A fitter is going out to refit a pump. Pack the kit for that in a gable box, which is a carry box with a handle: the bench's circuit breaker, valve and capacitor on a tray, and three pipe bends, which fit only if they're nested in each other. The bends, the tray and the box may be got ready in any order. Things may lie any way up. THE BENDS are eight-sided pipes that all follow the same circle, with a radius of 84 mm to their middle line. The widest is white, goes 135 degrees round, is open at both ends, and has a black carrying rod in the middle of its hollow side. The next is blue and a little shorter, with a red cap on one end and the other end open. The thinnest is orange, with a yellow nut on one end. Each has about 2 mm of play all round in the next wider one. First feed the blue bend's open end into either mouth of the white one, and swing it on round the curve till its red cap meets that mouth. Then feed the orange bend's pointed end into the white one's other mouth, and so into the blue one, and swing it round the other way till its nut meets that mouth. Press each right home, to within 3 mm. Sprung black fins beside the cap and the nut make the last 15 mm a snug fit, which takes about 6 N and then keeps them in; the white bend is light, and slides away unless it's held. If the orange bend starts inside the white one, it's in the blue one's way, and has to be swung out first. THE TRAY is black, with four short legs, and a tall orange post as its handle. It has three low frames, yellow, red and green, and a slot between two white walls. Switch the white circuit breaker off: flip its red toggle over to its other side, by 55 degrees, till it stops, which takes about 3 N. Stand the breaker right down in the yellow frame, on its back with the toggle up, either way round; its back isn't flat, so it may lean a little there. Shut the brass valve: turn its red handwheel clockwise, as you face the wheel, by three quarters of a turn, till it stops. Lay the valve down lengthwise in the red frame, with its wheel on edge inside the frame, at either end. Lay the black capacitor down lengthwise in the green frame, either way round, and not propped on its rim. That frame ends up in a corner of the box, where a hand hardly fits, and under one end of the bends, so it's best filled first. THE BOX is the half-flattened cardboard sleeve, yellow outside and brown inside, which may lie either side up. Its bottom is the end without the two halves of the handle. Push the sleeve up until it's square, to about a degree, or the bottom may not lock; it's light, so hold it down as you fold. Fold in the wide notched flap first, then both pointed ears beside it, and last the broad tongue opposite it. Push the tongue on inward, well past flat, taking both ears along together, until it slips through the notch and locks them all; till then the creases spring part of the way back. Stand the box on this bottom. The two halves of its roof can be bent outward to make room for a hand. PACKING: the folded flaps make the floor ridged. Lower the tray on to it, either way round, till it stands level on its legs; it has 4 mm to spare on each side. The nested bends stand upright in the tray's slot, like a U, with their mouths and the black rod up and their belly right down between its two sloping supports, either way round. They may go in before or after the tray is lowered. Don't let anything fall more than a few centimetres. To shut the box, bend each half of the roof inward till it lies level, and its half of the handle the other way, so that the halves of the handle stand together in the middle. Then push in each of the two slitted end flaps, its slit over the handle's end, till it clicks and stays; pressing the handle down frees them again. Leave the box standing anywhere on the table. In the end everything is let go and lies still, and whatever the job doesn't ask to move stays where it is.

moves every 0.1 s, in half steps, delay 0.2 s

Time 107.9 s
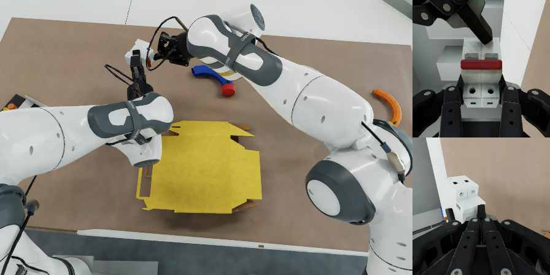C565 R465693409421560516558580486000e573635297 L452692410485500599500600500039e413609275

R498500494
R498500496
R498500496
R498500496
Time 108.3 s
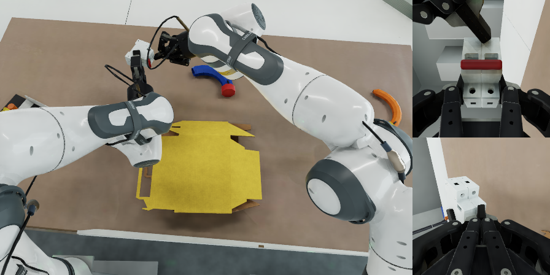C565 R465693409421559515558581486000e573636297 L452692410485500599500600500039e413609275

R509498485
R518496475500496500500
R515496457
R510496441
R500494428
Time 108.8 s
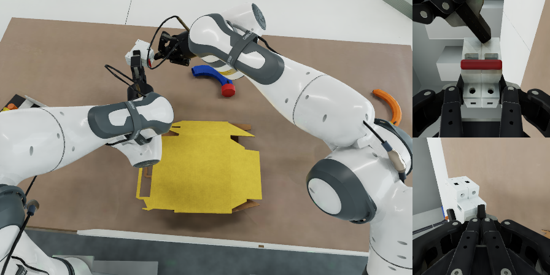C565 R465693408421559515557581486000e573635297 L453692410485500599500600500039e413609275

R494494424 L496498502
R499494440 L496498504
R498496442 L496498504
R496498450 L500498504
